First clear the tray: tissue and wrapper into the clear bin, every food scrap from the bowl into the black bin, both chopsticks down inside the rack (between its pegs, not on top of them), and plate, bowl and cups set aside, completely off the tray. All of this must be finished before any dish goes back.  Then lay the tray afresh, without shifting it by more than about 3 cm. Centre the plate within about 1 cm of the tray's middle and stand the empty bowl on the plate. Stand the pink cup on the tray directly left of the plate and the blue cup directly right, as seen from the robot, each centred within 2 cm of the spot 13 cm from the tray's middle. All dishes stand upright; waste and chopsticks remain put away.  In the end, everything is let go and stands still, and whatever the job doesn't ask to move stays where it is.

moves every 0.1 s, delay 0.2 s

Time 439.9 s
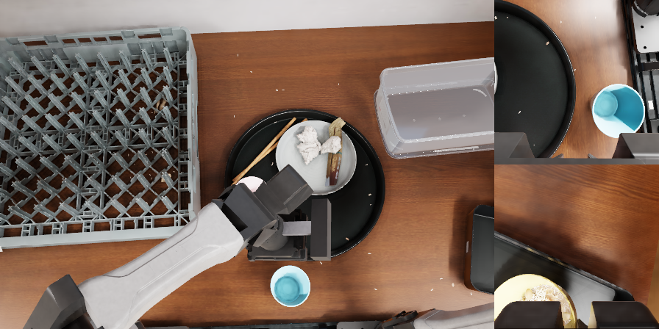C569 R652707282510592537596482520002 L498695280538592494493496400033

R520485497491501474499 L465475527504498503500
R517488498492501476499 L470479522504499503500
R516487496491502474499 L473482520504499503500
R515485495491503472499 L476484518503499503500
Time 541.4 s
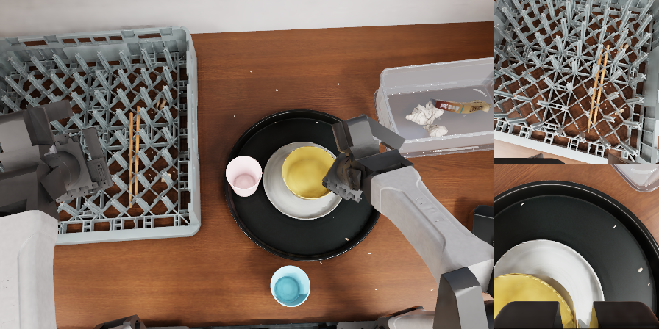C569 R532709312502593537585518451003 L416672304483584551596502529073

R496490509503497501498 L503502503
R496490509503497501498 L503502503
R496490509503497501498 L503502503
R496490510503497501498 L503502504
R496490510503497501498 L503503503
R496491508502497501498 L502503501
R497493506502498501498 L502504500
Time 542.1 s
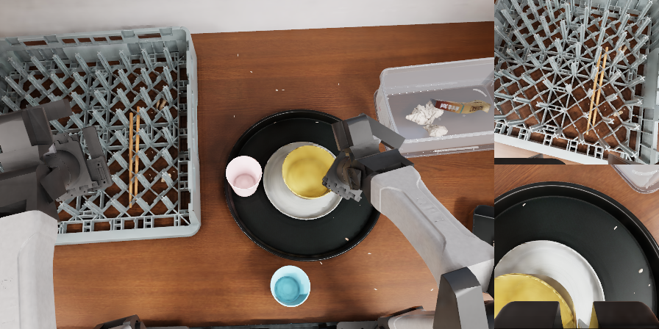C569 R532708313501593538585519451003 L416672305483583553596501529073

R497494505 L502503499
R497494505 L502503499
R497494505 L502503499
R497494505 L502503499
R497494505 L502503499
R497495504 L502503499
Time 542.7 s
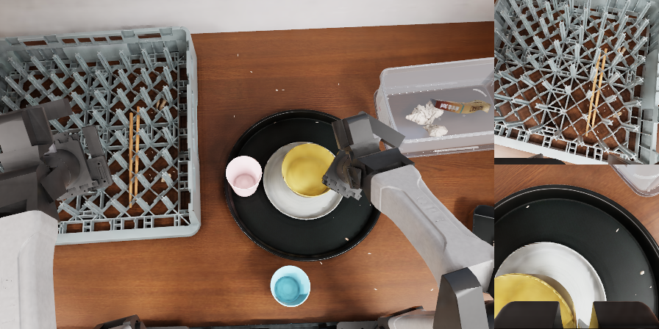C569 R532708314501592538586519452003 L416672305484583553596500529073

R498498502 L501503499
L501502499
hold
hold
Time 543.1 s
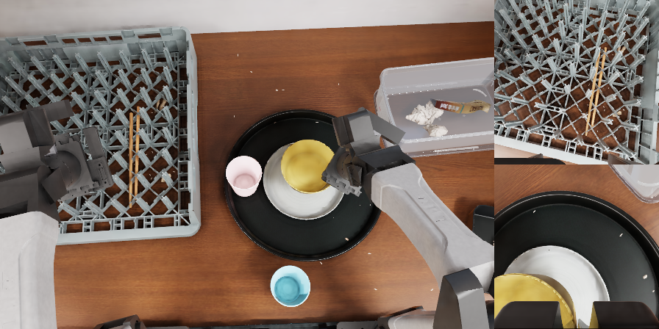C569 R532706315501592540586520453003 L417673305484583553596500529073

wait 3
R499509495495500500498
R497516492492501500498
R497523492492502500498
R497526491493502500498
R497523492495502501498
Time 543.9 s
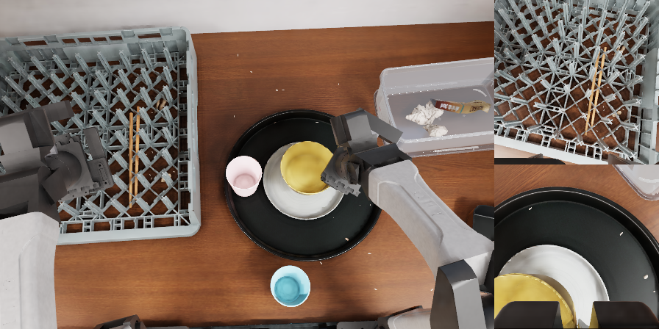C569 R532709315502593537586517452003 L417673305484583553596500528073

R498523492497502501498
R500523489496502501498
R501523485495502501498
R501518487496502501520
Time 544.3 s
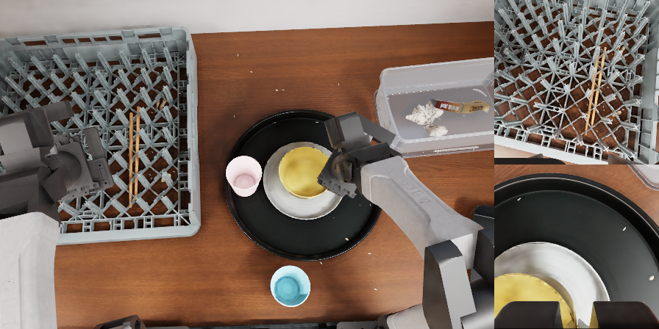C569 R531715314502594533586515452003 L417673305484583553596500528073

R500513489497502501520
R501511489497502501517
R501510489496502501500
R501510488496502501500
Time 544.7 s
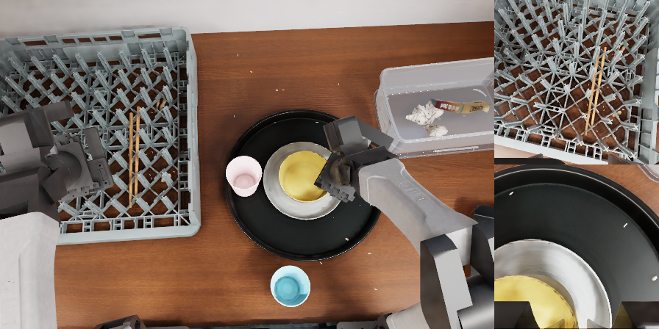C569 R531717314502595533586515452024 L417673305484583553596500528073

R501510488496502500500
R501510488496502500500
R502510488496502500500
R502510488496502500500
R502510489496502500500
R507493482494500499500
R513476476492499498500
R511465472493493498500
R505455472496487499500
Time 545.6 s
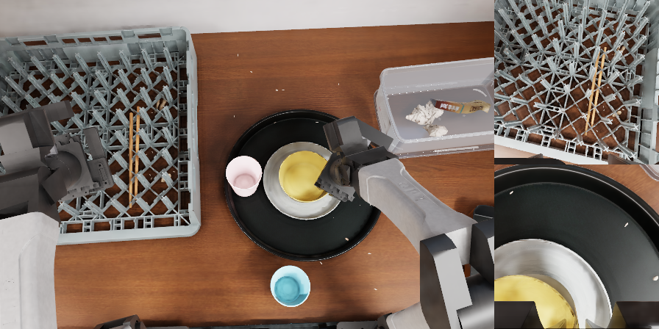C569 R531717313502595531587514452021 L417673305484583553596500528073

R502462463496482498500
R502475450493478497500
R503489452491483496500
R502490451491481496516
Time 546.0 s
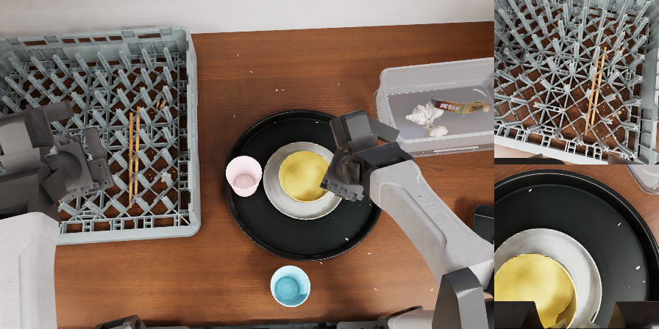C569 R532705309500595532592513462021 L417673305484583553596500528073

R503489450492480496516
R502485446493476497508
R501483445495475497500
R501487446495474496500
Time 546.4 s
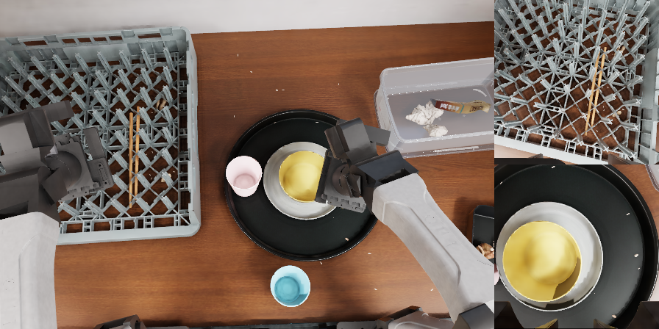C569 R530700301495595531598511481038 L417673305484583553596500528073

R502492445494474495500
R504496446493475495500
R506497447493475495500
R506497448494476495500
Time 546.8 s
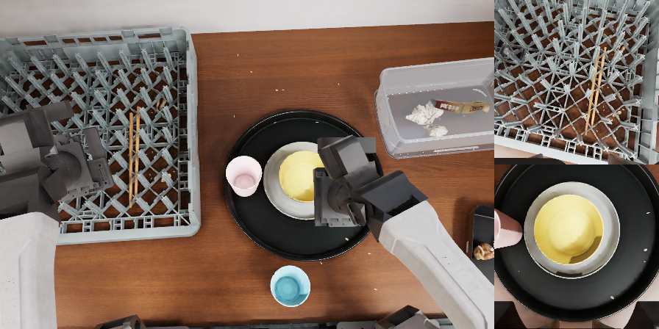C569 R526692290488594532599510508037 L417673305484583553596500528073

R506498449495476495500
R506500450495476494500
R507501451496476494500
R510505462495484494500
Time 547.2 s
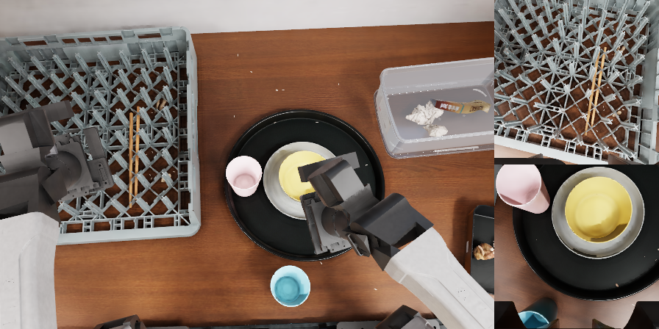C569 R524688280481594529594508533037 L417673305484583553596500528073

R510505466496485495500
R509505470497486495500
R509505472497488495500
R508505475498489496500
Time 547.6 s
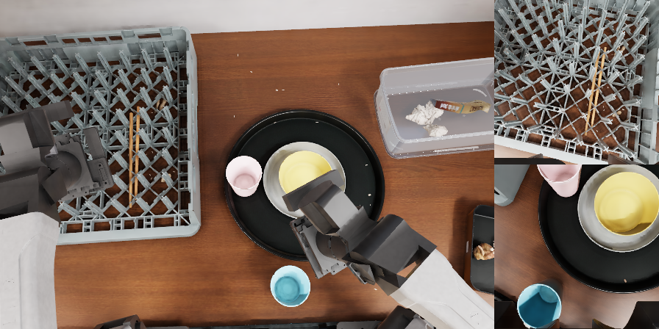C569 R522686272477594527586507551037 L417673305484583553596500528073

R508505479498491496500
R508505481498492496500
R508505485498494497500
R507504488498496497500
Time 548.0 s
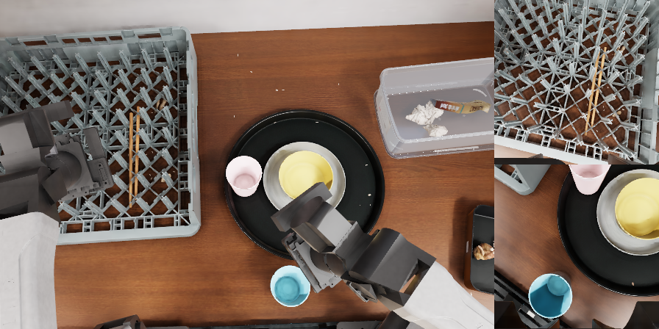C569 R519685268473593525578506562037 L417673305484583553596500528073

R506503490499497498500
R503502490499497499500
R504501492
R505501494
